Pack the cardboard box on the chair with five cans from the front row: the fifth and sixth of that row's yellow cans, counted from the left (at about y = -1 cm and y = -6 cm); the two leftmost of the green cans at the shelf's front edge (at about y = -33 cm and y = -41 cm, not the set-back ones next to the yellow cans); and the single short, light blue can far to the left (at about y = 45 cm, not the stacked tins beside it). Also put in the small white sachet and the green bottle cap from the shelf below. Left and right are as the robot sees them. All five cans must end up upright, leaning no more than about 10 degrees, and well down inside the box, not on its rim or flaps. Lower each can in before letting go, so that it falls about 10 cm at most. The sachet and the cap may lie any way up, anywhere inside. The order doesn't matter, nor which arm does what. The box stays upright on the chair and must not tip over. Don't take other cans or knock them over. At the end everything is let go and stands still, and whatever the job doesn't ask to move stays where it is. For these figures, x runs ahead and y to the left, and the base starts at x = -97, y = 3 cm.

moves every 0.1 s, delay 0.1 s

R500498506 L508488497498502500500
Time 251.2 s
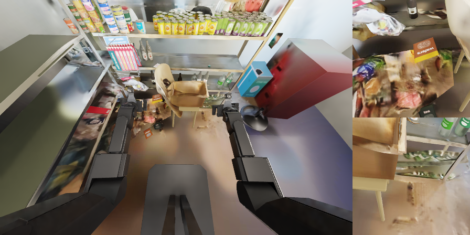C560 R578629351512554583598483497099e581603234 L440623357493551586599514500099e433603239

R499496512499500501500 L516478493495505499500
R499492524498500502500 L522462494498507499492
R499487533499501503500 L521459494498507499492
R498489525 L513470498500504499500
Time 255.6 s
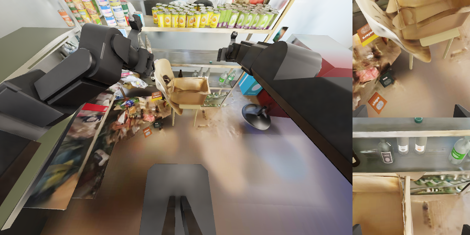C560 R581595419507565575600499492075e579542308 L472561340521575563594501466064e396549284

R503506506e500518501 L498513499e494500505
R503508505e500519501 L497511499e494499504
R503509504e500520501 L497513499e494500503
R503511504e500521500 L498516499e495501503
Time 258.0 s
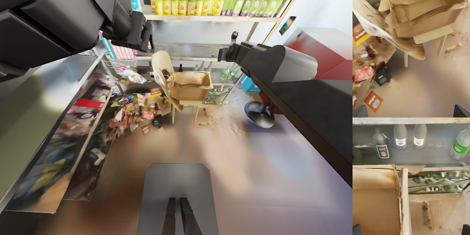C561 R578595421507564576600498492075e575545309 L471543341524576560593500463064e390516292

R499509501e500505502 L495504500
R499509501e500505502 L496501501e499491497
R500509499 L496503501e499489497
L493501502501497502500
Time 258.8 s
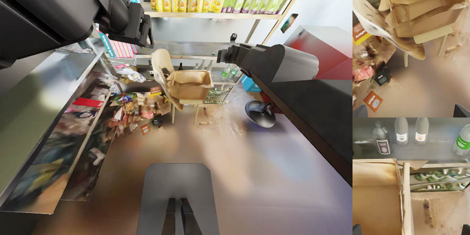C560 R583598419508565576600499491075e580546308 L476542340524576560593500463064e395513291

R501497502e500498501 L498502500
R499503499
R501504498498498496500
R498503499
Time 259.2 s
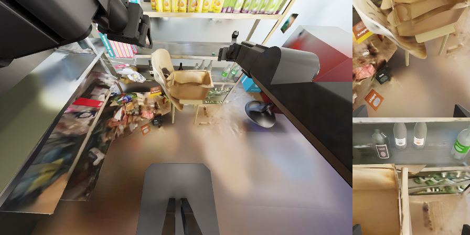C560 R584596420508564577600498491075e580545308 L475542340523577560593500464064e394513291

hold
hold
hold
hold
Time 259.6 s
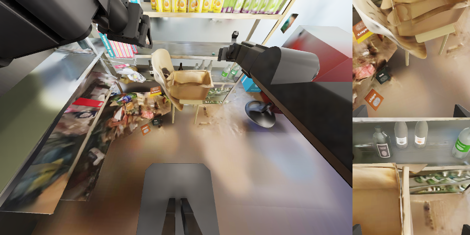C560 R584597420507564577600500491075e580545308 L475542340523577560593500464064e394513291

hold
R503498501500501499500e500503500
R512490503501503498500e502502499
R524478506504506499500e506499499
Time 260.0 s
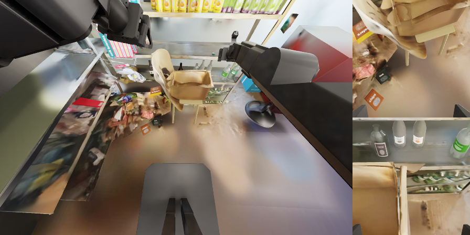C560 R585596420509564576600497491075e580545308 L475542340523577560593500464064e394512291

R539464508506509497500e511497498
R550450508507511495500e515494498
R563435506510514496500e522491496
R572419504512514488500e526490495
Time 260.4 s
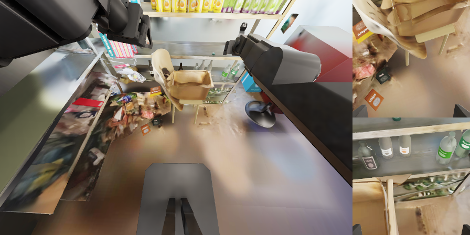C560 R595585422518560578598497479075e582545308 L475542340523577560593500464064e394512291

R567411499513514490500e526490494
R555409493513513493500e525489493
R545403488515512494500e527488492
R536398482516511494500e528486491
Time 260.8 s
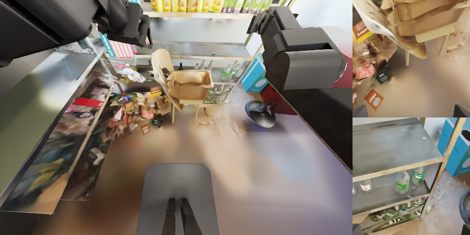C560 R617555420539547579591492459075e592541305 L475542340523577560593500464064e394512291

R523398477516508494500e529485490
R509402473515505496500e529484489
R495411470514502497500e528484488
R482424467513498498500e528484487
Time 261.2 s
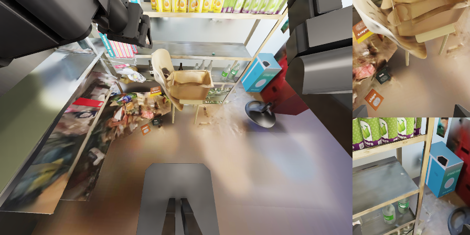C560 R624523411549533580586498448075e601537301 L475542340523577560593500464064e394512291

R471440465510495498500e528485485
R464456463506493498500e527485484
R457470462503491499500e525485484
R453484461501489499500e524485484
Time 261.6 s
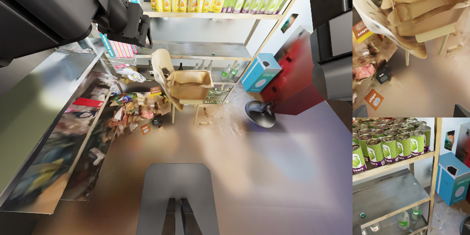C560 R611506398543528586589504454075e611532296 L475542340523577560593500464064e394512291

R452500459497488500500e523486483
R454513456493488500500e522487483
R457522455491488500500e520487483
R462528453489488499500e519488483
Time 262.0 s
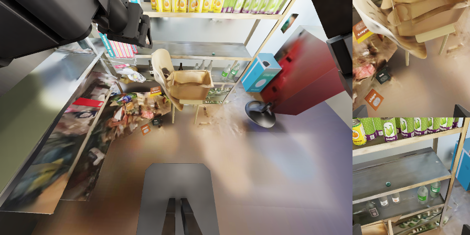C560 R591512383528539588595505468075e619527290 L475542340523577560593500464064e394512291

R468533452488489499500e518489483
R474535452487490500500e516490484
R480534453487491499500e514491485
R486531456488493499500e512492487
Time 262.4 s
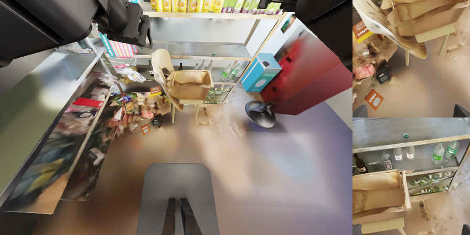C560 R577529365514558581598502482075e624524285 L475542340523577560593500464064e394512291

R490527460489495500500e511493488
R494520467491496500500e508494490
R498513475494497499500e507495492
R502505486497499499500e505495494
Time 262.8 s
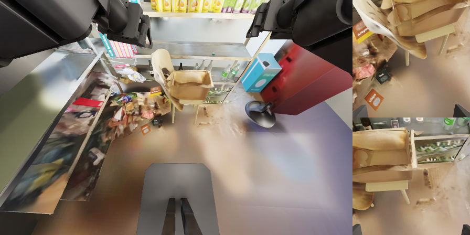C560 R571541350507570571599501489075e627523282 L475542340523577560593500464064e394512291

R504499494e503496496
R505495499
R506495500
R506495500
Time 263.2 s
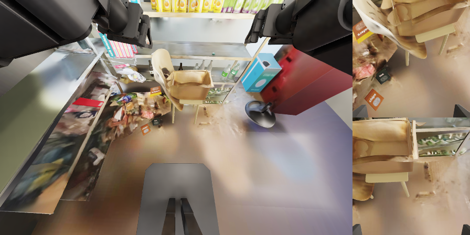C560 R570543347506572569600500491075e628522281 L475542340523577560593500464064e394512291

R506495500
R506495501
R505496501
R503499500
hold
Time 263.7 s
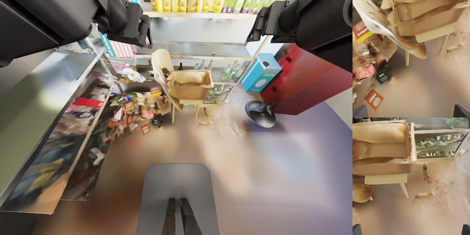C560 R572541347507572569599500490075e628521280 L475542340523577560593500464064e394512291

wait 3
B505499499
B510498499
B514496499
B518495499
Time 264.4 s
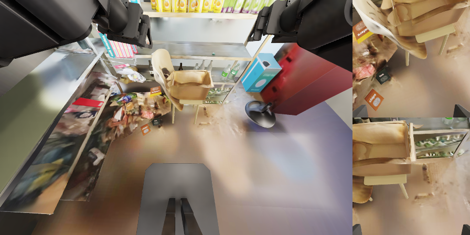C561 R568539348506572569600500491075e625519282 L471540339522577560594500466064e391511289

B520494499
B520494499
B520494499
B520494499
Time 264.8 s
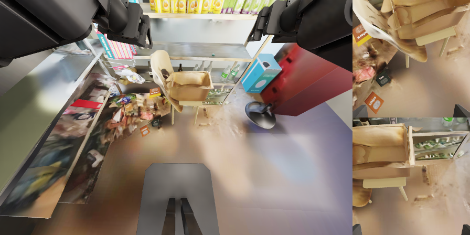C560 R571540348507572569600500491075e628520281 L474540339522577560594500465064e394511289

B520494499
B520495499
B520495499
B520495500
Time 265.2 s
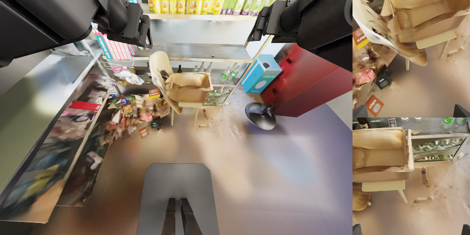C560 R570540349506572569600500491075e628520282 L473541340522577560594500466064e393511289

B520494500
B520494499
B520494499
B520494499
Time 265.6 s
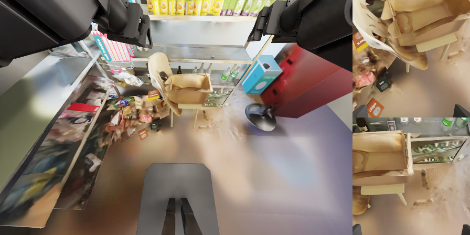C560 R572539349507572569600500491075e629519282 L475540340522577560594500465064e395510290

B520494499
B521494500
B521494500
B521494499
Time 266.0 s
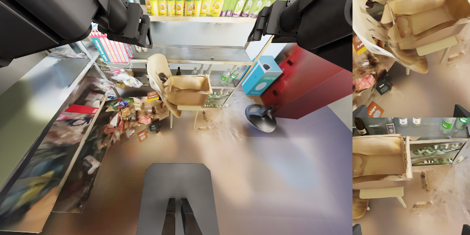C561 R573542347507572569599500490075e630522280 L476543340523577560593500465064e395513290

B520494499
B520495499
B520495499
B520495499
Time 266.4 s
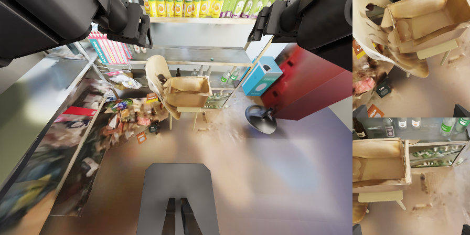C561 R571540347507572569599500490075e627520280 L474541340523577560594500465064e393511290

B520494499
B520494499
B520494500
B520494500
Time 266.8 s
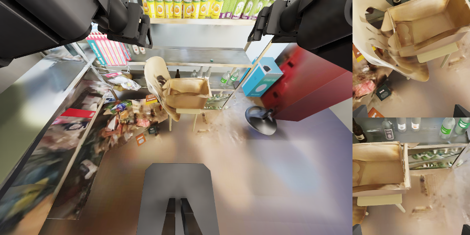C560 R568540348507572569600500491075e626520281 L471541340522577560594500465064e391511290

B520494499
B520494499
B520494499
B520494499
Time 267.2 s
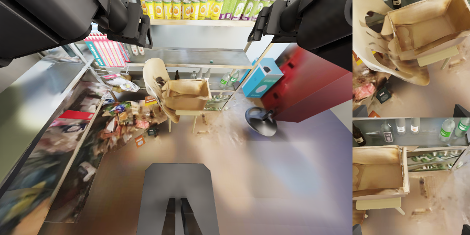C561 R574537345507572569599500490075e631517278 L477537338523577560593500464064e397508288

B520495499
B520495500
B520495500
B520494499
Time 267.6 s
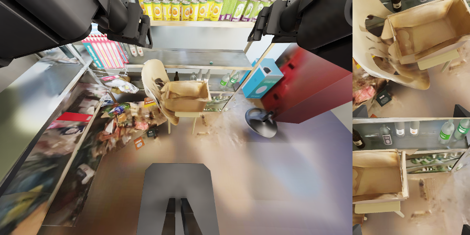C561 R572541348507572569600500491075e629521281 L475542340522577560594500465064e395512290

B520494499
B520494499
B520494499
B520494499
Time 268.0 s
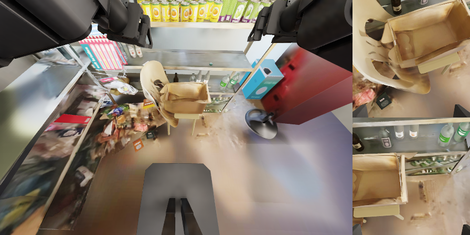C559 R566538353507572569600500491075e624518286 L469539344522577560594500465064e390509294

B520494500
B520494500
B520495499
B520495499
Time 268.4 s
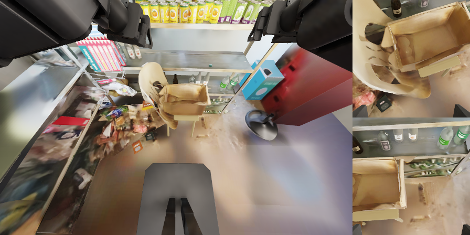C561 R569539349507572569600500490075e626519282 L472540341523577560594500465064e392511291

B521495499
B521494500
B521494500
B520494499
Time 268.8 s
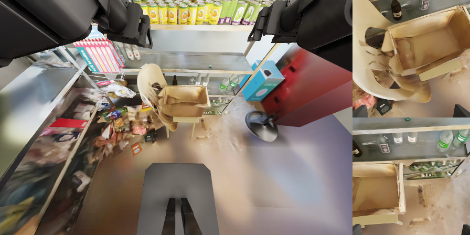C560 R571543346507572569600500490075e627523279 L474543338523577560594500465064e393514288

B520494499
B520494499
B520494499
B520494499
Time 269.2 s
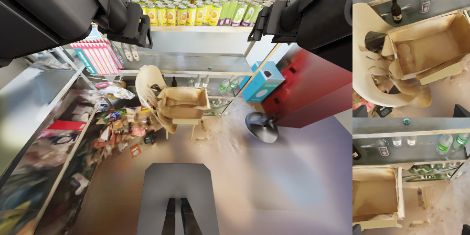C560 R572538346507572569599500490075e629518278 L475538338523577560593500464064e395509289

B520494499
B520495500
B520495500
B520495499
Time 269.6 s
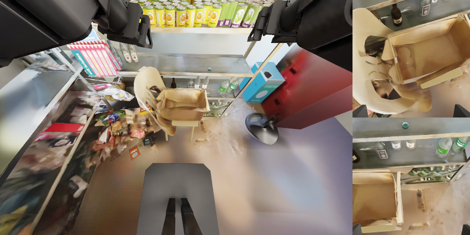C559 R571538347507572569600500490075e628518280 L474539340523577560594500465064e394510290

B520494499
B520494499
B520494499
B520494499
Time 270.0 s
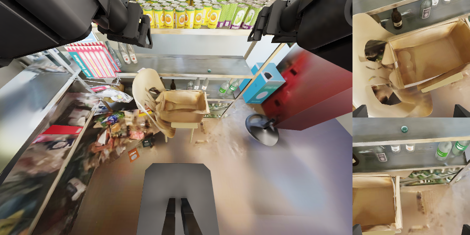C560 R569539347507572569600500490075e626519280 L472540340523577560594500465064e392510290

B520494500
B520494500
B520494499
B520494499
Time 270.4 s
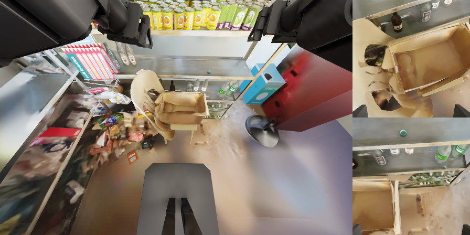C560 R572540348507572569599500490075e628520281 L475541341523577560593500464064e394511291

B520495499
B520495499
B520495499
B520494500
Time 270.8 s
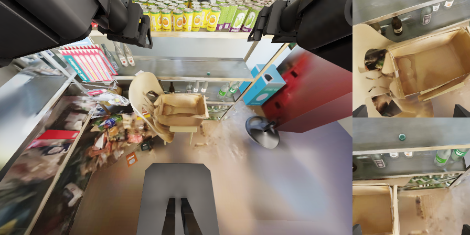C560 R573537350507572569600500490075e630517284 L476537342523577560594500465064e396508293

B520494499
B521494499
B521494499
B521494499
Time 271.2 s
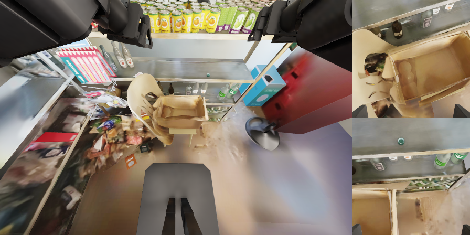C560 R567536351507572569599500490075e624516284 L470537344523577560594500465064e390507294

B520494499
B520494499
B520494500
B520495500
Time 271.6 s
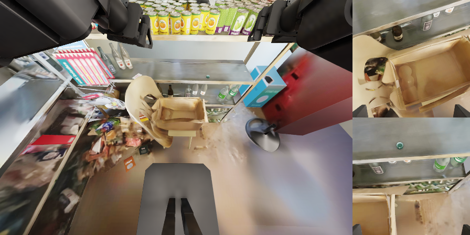C561 R571538347507572569600500490075e627518280 L474539339523577560594500465064e393509289

B520495499
B520495499
B520494499
B520494500
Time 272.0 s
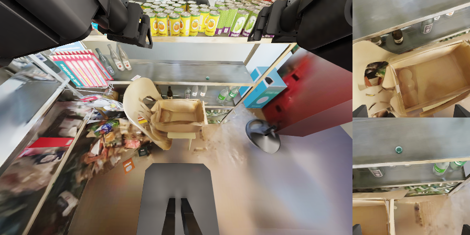C560 R571535352505572570600500493075e630515287 L475535342521577560595500467064e396506290

B520494500
B520494499
B520494499
B520494499
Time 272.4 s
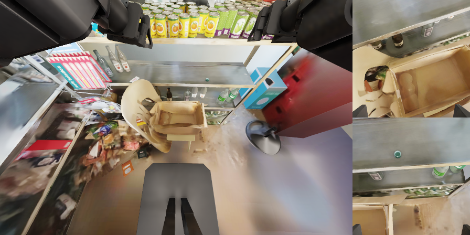C561 R570540346509572569599500488075e625520277 L473541340524577559593500462064e391511293

B520494499
B520495499
B520495500
B520495500
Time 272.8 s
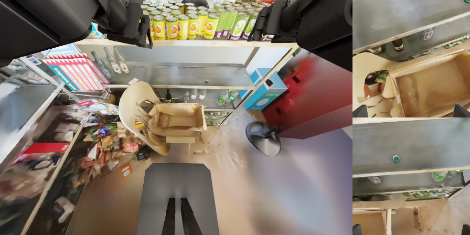C561 R568538347507572569600500490075e625518281 L471538339523577560594500465064e391509289

B520494499
B520494499
B520494499
B520494499
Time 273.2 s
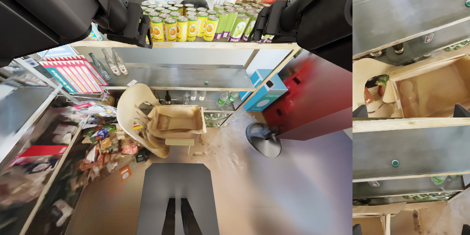C561 R571539349507572569600500491075e628519282 L474540341522577560594500465064e394510290

B521494499
B521494499
B521494500
B520495500
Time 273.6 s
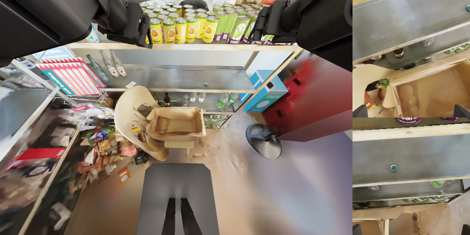C561 R569541347507572569599500490075e626521280 L472542339523577560594500465064e391512289

B520495499
B520495499
B520494499
B520494499
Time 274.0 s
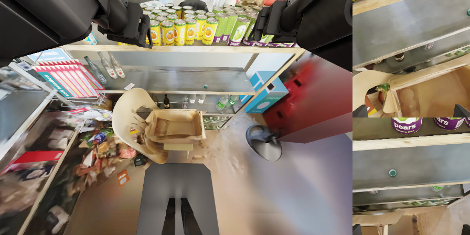C560 R571540349508572569599500489075e627520282 L474541343523577560593500464064e393511293

B520494499
B520494499
B520494500
B520494500
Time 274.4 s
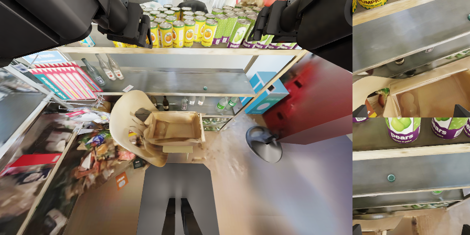C560 R571540347507572569600500490075e628520280 L474541339523577560594500465064e393511289

B520494499
B520495499
B520495499
B516496500
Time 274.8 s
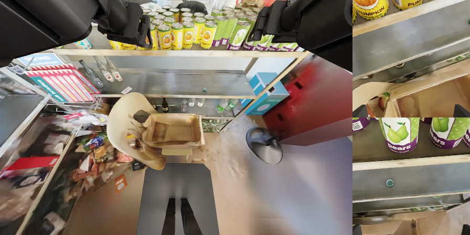C560 R571540348507572569600500490075e628520281 L474541341523577560594500465064e393511291

B511497500
B506498500
hold
hold
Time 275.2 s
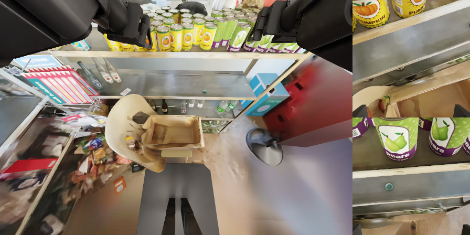C561 R569540347506572569600500491075e627520281 L472541338522577560594500466064e393511287

hold
R499500511498503500500
R498499521496507501500
R499498531495510501500
R498498534495510500500e477475523
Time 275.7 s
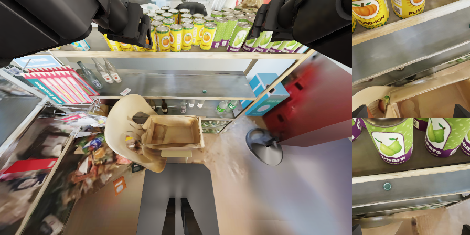C561 R569540351509575566599500486075e624518284 L472541338522577560594500466064e393511287

R500498535495511501500e476473521
R502495532496511500500
R501499522497507501500
R500503517496506500500
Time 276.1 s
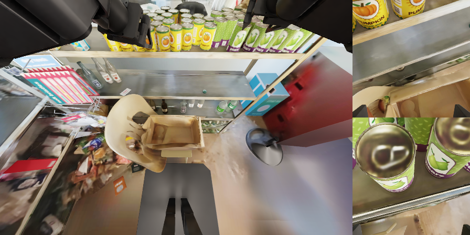C561 R568538362516578560596501474075e616510291 L472541338522577560594500466064e393511287

R500502516496506501500e485483509
R498499519497506501500e483480510
R501494516499505499500
R502499510499504500500
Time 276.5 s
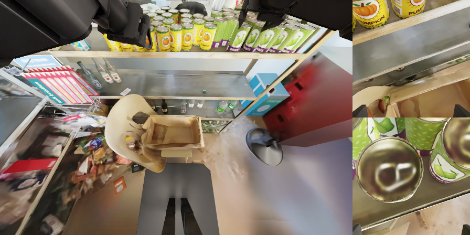C561 R568539368519582555595500467075e611505295 L472541338522577560594500466064e393511287

R501503507498503500500
R499502508e491488503
R498500510498503501500e489485504
R500495510500503499500
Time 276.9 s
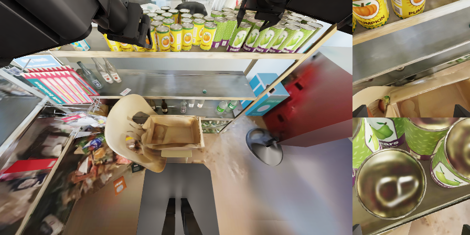C561 R568540370519584551593500464075e608502296 L472541338522577560594500466064e393511287

R500497510500503500500
R500502507
R500501505
R499501502e496494501
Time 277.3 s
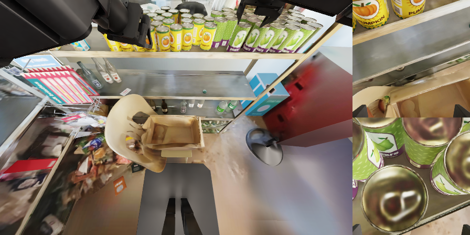C561 R568538373521583551592500462075e606500297 L472541338522577560594500466064e393511287

R499501501e496494501
R500499501
R499499502
R498502501
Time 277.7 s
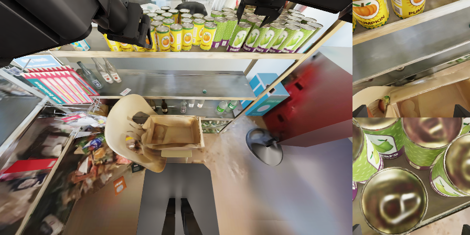C561 R568538373522583551592500462075e605499297 L472541338522577560594500466064e393511287

hold
hold
hold
R497501507499501501500
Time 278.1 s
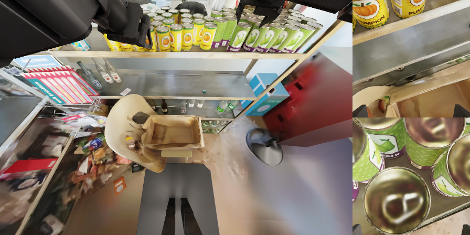C561 R568539373521583551592500462075e604499298 L472541338522577560594500466064e393511287

R493501514
R496504516500501500495
R501508514499500500495
R506513510
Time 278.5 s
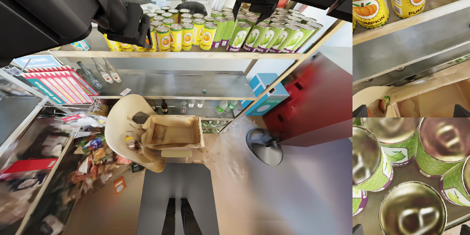C561 R566538378522583551592499462071e601499300 L472541338522577560594500466064e393511287

R505517506
R500517503
R499515502
R498510501
